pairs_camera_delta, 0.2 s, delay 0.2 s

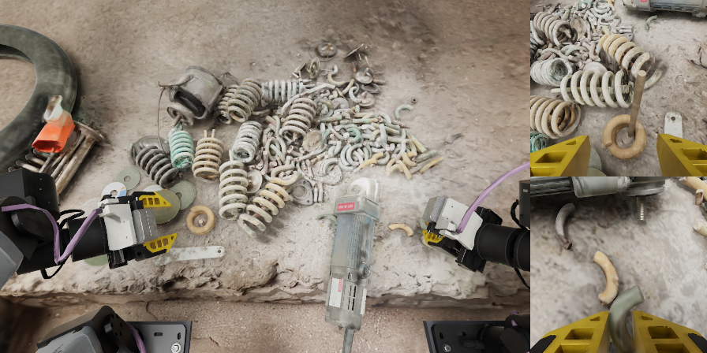R 308 97 537, -41 -4 91, 44 -89 15, 14. L -161 74 474, 78 -11 61, 26 95 -17, 44. Camera 582, 0 -45 -89

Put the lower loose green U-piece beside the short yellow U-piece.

R: position x=-23 y=+28 z=-10 rotation rx=-2.3 ry=+0.1 rz=+0.9 grip=-14 | L: grip=+1
